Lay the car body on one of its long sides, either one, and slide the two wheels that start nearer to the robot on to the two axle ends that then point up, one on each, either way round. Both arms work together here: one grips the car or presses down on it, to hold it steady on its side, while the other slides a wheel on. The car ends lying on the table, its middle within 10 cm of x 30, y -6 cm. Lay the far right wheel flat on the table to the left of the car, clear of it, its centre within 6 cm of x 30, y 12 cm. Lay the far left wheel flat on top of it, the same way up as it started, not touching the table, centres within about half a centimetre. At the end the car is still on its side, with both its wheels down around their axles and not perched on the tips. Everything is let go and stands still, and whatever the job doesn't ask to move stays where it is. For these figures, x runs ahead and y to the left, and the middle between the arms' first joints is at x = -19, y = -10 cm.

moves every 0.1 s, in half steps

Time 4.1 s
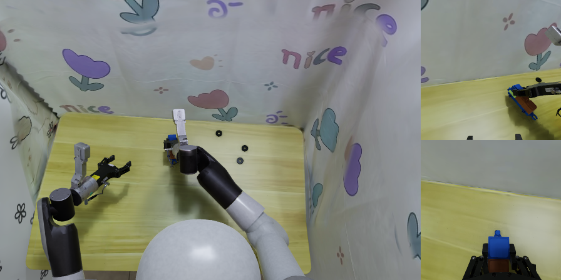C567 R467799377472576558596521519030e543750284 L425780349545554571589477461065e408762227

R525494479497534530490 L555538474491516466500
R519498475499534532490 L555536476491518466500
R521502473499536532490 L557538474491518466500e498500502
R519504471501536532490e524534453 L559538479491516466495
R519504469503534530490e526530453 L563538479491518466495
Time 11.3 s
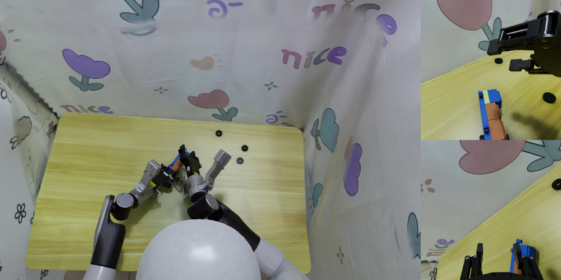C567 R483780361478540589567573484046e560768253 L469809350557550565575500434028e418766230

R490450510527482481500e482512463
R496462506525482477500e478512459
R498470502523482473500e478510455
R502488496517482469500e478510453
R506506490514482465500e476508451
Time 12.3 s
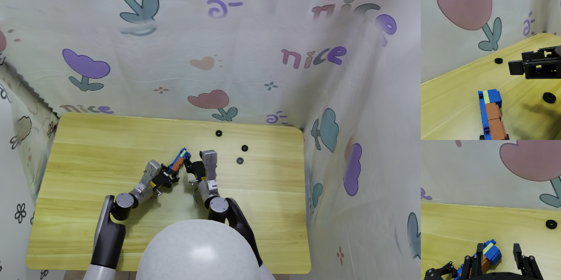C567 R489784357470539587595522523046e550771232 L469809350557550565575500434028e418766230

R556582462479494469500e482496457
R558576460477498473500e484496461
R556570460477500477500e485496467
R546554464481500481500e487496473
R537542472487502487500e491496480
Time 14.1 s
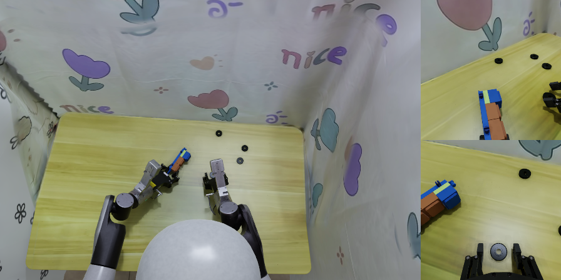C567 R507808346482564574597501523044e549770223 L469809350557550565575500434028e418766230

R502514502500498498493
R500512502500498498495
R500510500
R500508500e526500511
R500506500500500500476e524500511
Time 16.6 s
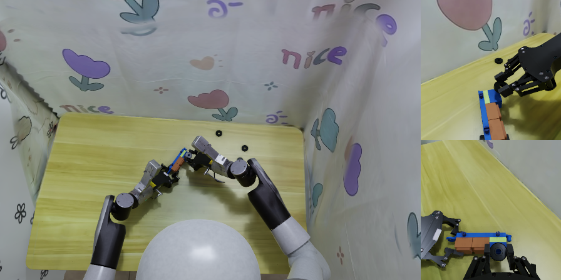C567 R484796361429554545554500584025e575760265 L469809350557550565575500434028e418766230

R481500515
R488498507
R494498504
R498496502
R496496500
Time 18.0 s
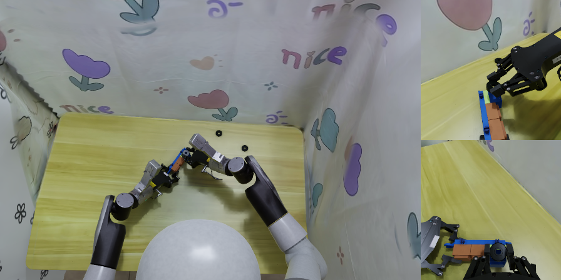C567 R481796363428553544552500585025e572759268 L469809350557550565575500434028e418766230

R486504507500502500490
R488504507
R492502504
R494506506
R492508508
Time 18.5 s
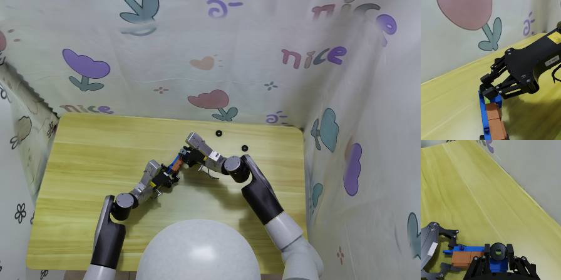C567 R478797365428553545553500585025e570759269 L469809350557550565575500434028e418766230

R492506506
R496506504
R496508504
R498510504
R498508504
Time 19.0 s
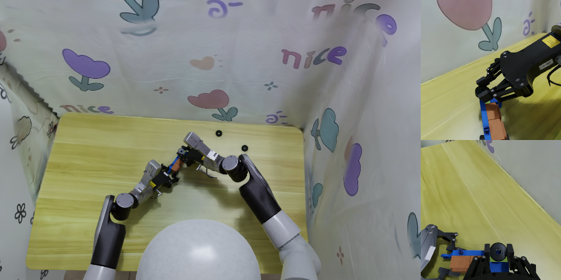C567 R476798365428553545553500585025e568759270 L469809350557550565575500434028e418766230

R500508502
R498508502
R500510502496502492490
R500510502491502486490
R498506502491500484490
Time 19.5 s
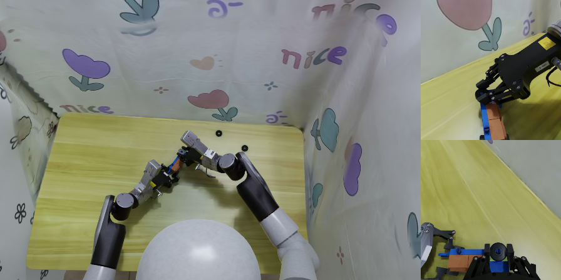C567 R476800366431558544554500584025e567759271 L469809350557550565575500434028e418766230

R498504502491498484490
R498504502494500492490
hold
hold
hold
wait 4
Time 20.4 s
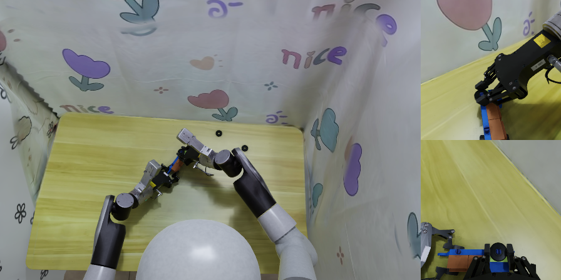C567 R476800366435564541554500584025e565757274 L469809350557550565575500434028e418766230

hold
R500498500500500500515
R500498500500500500515
R504480498500500500511
R508462498500502500500
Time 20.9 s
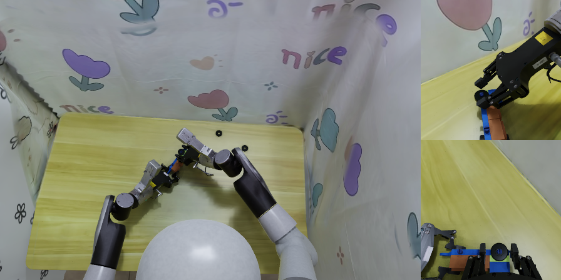C567 R476798365435564541554500584038e566757273 L469809350557550565575500434028e418766230

R530472499500512500500
R546490500500522500500
R568512491500532498500
R581518488500538500500
R591526484498542500500
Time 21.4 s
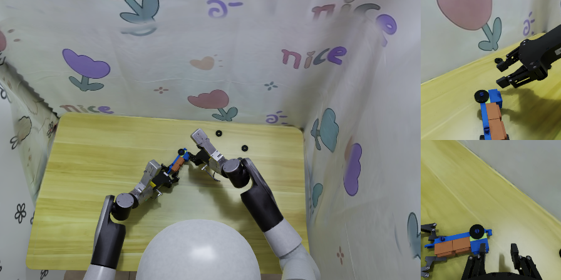C567 R492797366449564558574499567038e568763262 L469809350557550565575500434028e418766230

R595526484498544500500
R591524482498544502500
R587524480498544502500
R587524482498544502505
R587524484498542502505
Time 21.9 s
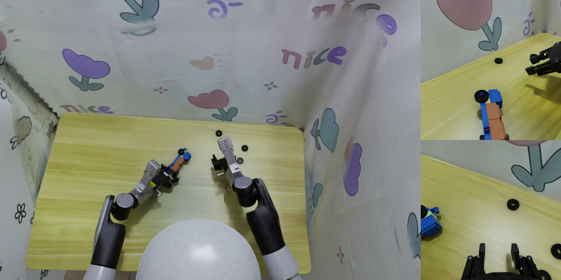C567 R516803363476564573595499532041e564769243 L469809350557550565575500434028e418766230

R579520485498538502500
R569516487500534502500
R554512492500528502500
R544510492500522500500
R530504497500510500500e514498495
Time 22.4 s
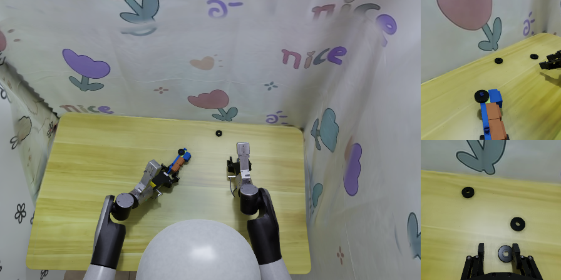C567 R531806361494565576600501507042e557771235 L469809350557550565575500434028e418766230

R520504497e530498499
R516498501
R504496500
hold
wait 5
R504510502
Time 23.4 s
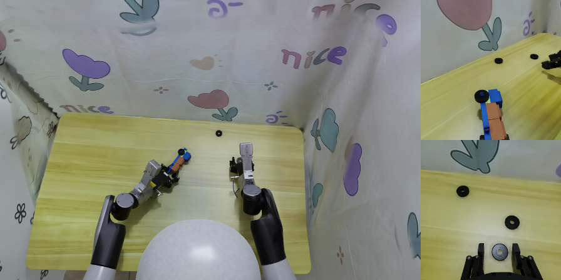C567 R533807361495564576600500507042e561771235 L469809350557550565575500434028e418766230

R508522504
R506524502500502500495
R504516500500502500495
R500510500500500500495
R498508500e512498505
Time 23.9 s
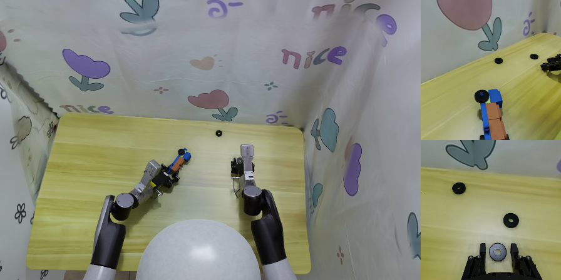C567 R534810361495564577600500506038e561770235 L469809350557550565575500434028e418766230

R500504500500500498477e512498505
R504502500500500498477
R500502500500500500485
R500502500500500500491
R502502500500500500491
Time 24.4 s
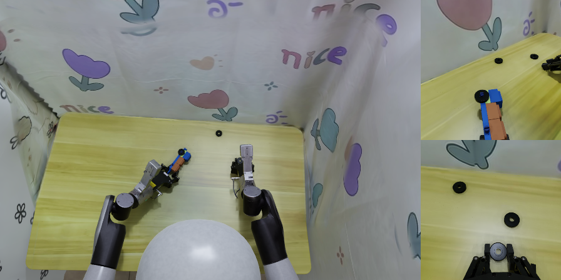C567 R534810361495564577600500507025e563770235 L469809350557550565575500434028e418766230

R502502500498500500491
R494482500500498500490
R488464497500496500490
R466450495504484502490
R446448494506472502490
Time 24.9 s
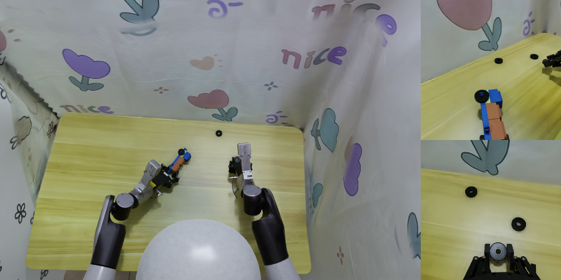C567 R529804360488564576599501515025e565770236 L469809350557550565575500434028e418766230

R424460489506462502490
R409470486506458502490
R403478484506456502490
R403476486508456502490
R405480486508458502490
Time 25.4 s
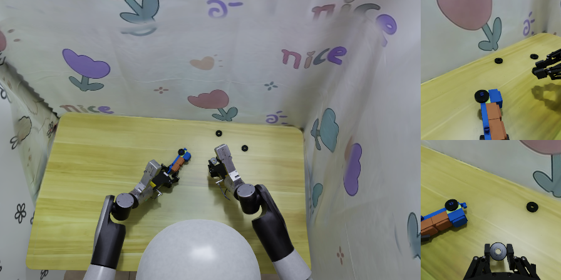C567 R505798356458559569586503550025e574767243 L469809350557550565575500434028e418766230

R405480486506458502490
R405484486506458502490
R408484488508458502490
R418494488506462500490
R428498493506468500490
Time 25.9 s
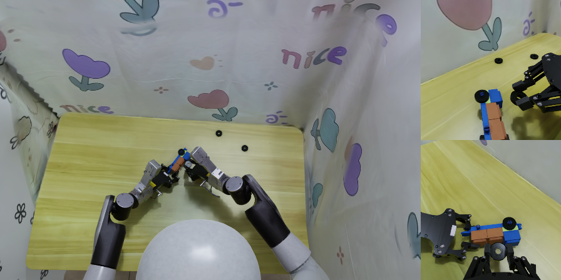C567 R482795351434555552563501578024e576763255 L469809350557550565575500434028e418766230

R440502493506476500490
R450504494504480502490
R464504494502488502490
R476502499
R484500497
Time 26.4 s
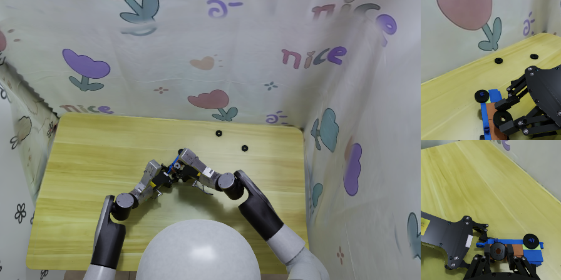C567 R473796350428553545554500584024e573762261 L469809350557550565575500434028e418766230

R492498498
hold
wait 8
R496500504500502500490
R490502506
R488504507498504500490
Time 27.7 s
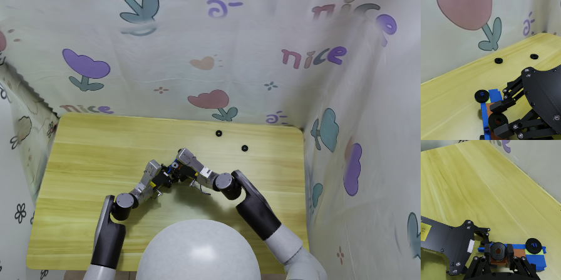C567 R471796351429553546554500584024e571763261 L469809350557550565575500434028e418766230

R490506508
R490506508
R494506506
R496506506
R496508504
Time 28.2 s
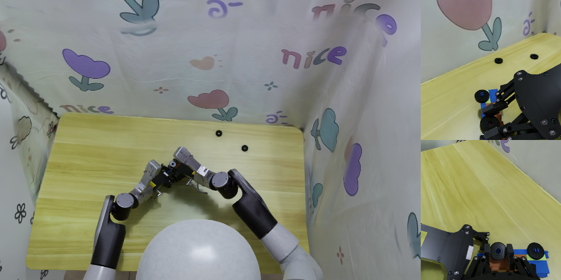C567 R469797352429553547555500583024e569763262 L469809350557550565575500434028e418766230

R498510504
R498508502
R500508502
R498508502
R500510502496500492490
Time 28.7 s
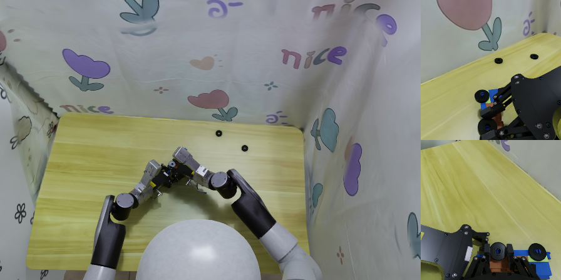C567 R468799353430554546555500583025e568763263 L469809350557550565575500434028e418766230

R500508502491500486490
R498506502491498486490
R498506502491498486490
R500504502494500490490
hold
